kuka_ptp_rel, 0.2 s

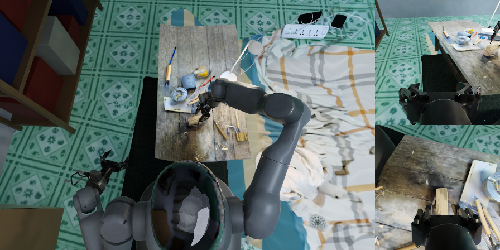R joints 51 70 -115 81 62 -5 -44, 494 -60 64, -9 33 -94, 96 27 0, 49. L joints 110 -82 -75 -135 -12 34 47, 290 337 113, 77 -22 -60, -26 -97 2, 97. Camera 39 0 1255, 33 0 -95, -1 -100 0

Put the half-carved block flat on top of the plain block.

R: PTP_REL {A1 4.57, A2 -1.95, A3 -0.03, A4 1.34, A5 0.33, A6 -0.04, A7 -3.79}
R: GRIP(48.3)
